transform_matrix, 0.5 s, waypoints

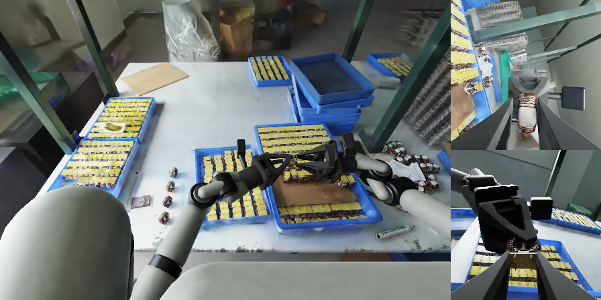R 463 -126 200, 5 100 0, 97 -5 26, 24. L 469 -91 196, 44 -89 12, -25 1 97, 24. Base. Camera 64 64 643, 71 1 -71, 0 -100 -1
right matrix: -0.255 0.965 0.055 0.463 0.014 -0.053 0.998 -0.126 0.967 0.255 0.000 0.200; gripper: 0.024
left matrix: 0.860 -0.255 0.442 0.469 0.459 0.008 -0.889 -0.091 0.223 0.967 0.124 0.196; gripper: 0.024
base: 0.000 0.000 0.000

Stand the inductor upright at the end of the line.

right matrix: -0.254 0.966 0.057 0.464 0.014 -0.055 0.998 -0.127 0.967 0.254 0.000 0.200; gripper: 0.035
left matrix: 0.860 -0.257 0.440 0.468 0.458 0.008 -0.889 -0.092 0.225 0.966 0.125 0.197; gripper: 0.005
base: 0.000 0.000 -0.001
